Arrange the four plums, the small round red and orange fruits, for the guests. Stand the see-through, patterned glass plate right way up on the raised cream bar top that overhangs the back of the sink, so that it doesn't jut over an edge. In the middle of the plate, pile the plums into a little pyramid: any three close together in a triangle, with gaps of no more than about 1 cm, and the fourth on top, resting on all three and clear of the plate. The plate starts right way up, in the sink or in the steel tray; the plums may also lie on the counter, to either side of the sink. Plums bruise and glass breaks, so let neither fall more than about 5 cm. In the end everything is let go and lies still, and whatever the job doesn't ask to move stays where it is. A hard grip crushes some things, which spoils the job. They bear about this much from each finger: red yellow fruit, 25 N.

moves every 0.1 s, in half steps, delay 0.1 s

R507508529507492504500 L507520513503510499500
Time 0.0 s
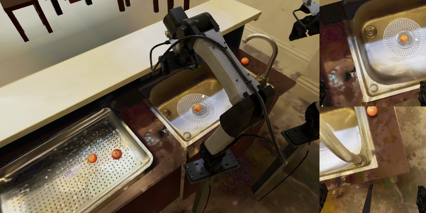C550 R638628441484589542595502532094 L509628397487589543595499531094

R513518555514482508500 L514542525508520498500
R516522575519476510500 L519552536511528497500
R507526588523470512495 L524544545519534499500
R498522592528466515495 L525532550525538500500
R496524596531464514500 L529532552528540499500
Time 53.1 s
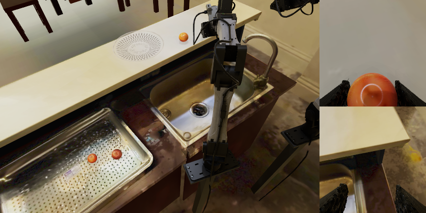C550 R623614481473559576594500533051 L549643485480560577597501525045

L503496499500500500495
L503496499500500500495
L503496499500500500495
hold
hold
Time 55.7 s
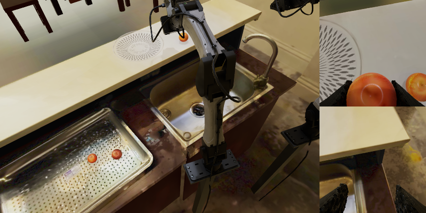C550 R623614481473559576594500533051 L501622460474564572594500534040

L432468457512502504500
L431466467515502506500
L430468474517502507500
L428476477517502507500
L456472485514502508500
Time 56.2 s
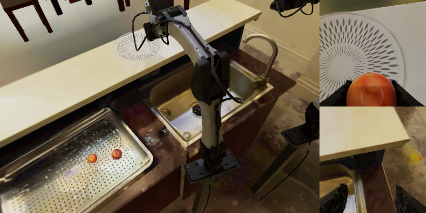C550 R623614481473559576594500533051 L484624452471565571593499538040

L459486505514504508500
L462500520512504507500
L455516528511504506500
L454526525507502504500
L467526528505502503500
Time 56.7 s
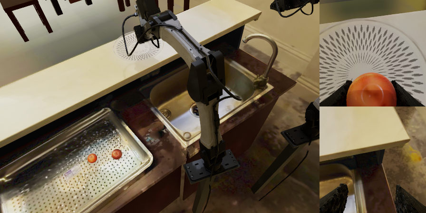C550 R623614481473559576594500533051 L474626452469562572592500539040

L482514529507504504500
L491508529509506505500
L494504528509506505500
L496500525507504504500
L497502523507504504500
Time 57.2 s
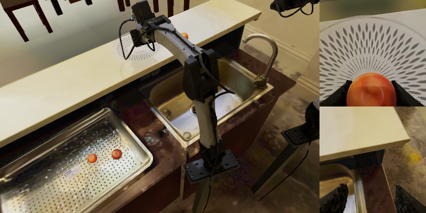C550 R623614481473559576594500533051 L470632456469562572592500540040

L495502522507504504500
L495494522509504505500
L495494522509504505500
L497490519509504505500
L499486515509504505500
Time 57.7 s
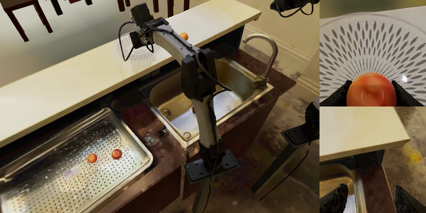C550 R623614481473559576594500533051 L469636458469563571592500540040

L500480513509502505500
L501480512509504505500
L501480512509504505500
L501482510507502504500
L503488506506502501500
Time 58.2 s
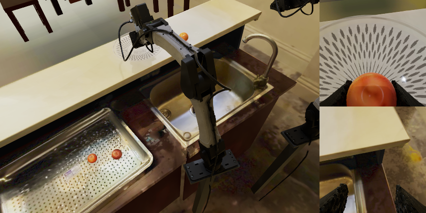C550 R623614481473559576594500533051 L468635459469561573592500539040

L503492504
L504494502
L504498500
hold
hold
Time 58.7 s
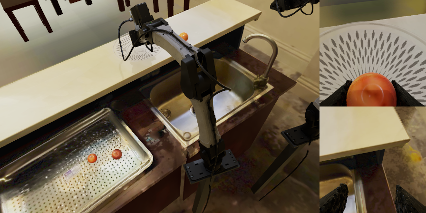C550 R623614481473559576594500533051 L468633460469560574592500538040

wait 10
L495508509
L491516520
L487526529
L483532536
L481532535
L481520531
L484508525504498505500
L486506522504498505500
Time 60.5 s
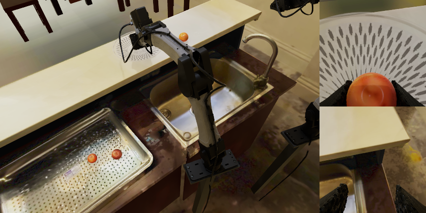C550 R623614481473559576594500533051 L468640464471562573593499538040

L488508518
L487512516
L486516513502498501514
L487518511500498500511
L488520509498498499505
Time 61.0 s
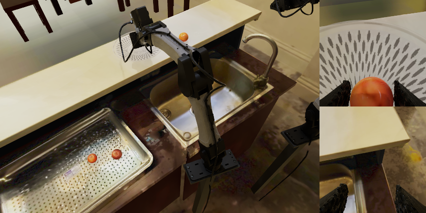C550 R623614481473559576594500533051 L468638465470559575593500537049

L489524508
L489524508
L489524508
L493504501
L497476494
